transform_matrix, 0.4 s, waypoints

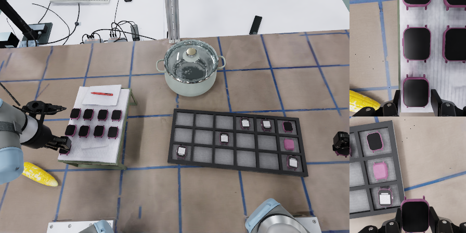R 322 -530 192, 0 0 -100, -25 -97 0, 38. L 367 405 170, 0 0 -100, -8 -100 0, 44. Camera 178 -25 813, 41 4 -91, -2 -100 -5
right matrix: 0.967 -0.255 -0.001 0.322 -0.255 -0.967 -0.003 -0.530 0.000 0.003 -1.000 0.192; gripper: 0.038
left matrix: 0.997 -0.079 -0.003 0.367 -0.079 -0.997 0.003 0.405 -0.003 -0.002 -1.000 0.170; gripper: 0.044

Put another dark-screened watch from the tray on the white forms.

right matrix: 0.967 -0.255 -0.001 0.322 -0.255 -0.967 -0.004 -0.530 0.000 0.004 -1.000 0.192; gripper: 0.019
left matrix: 0.997 -0.079 -0.002 0.366 -0.079 -0.997 0.003 0.524 -0.003 -0.003 -1.000 0.276; gripper: 0.074
